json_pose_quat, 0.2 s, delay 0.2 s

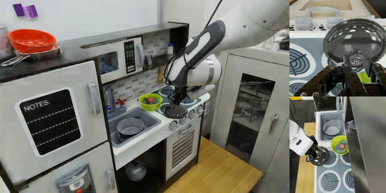R 714 -155 114, 33 -1 -95, 0 100 -1, 28. Camera 199 424 584, 69 -54 -48, -63 -78 -4
{"arm": {"position": [0.714, -0.155, 0.114], "rotation": [0.166, -0.002, 0.986, -0.006], "gripper": 0.028}}

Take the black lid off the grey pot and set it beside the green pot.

{"arm": {"position": [0.721, -0.157, 0.113], "rotation": [0.173, -0.001, 0.985, -0.003], "gripper": 0.000}}
